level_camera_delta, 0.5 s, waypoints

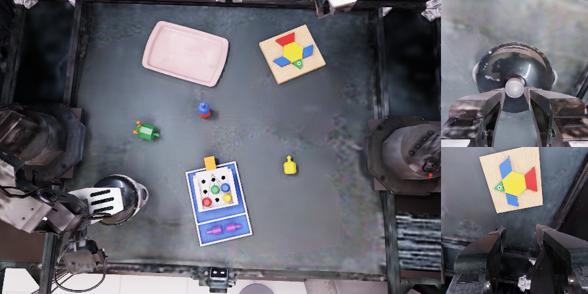R 202 506 377, 0 100 1, -23 0 97, 33. L -252 600 -26, 1 100 0, -98 1 -22, 25. Camera 708, 0 99 15, 100 0 0

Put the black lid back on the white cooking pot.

R500500500500500500499 L500506503501499501489
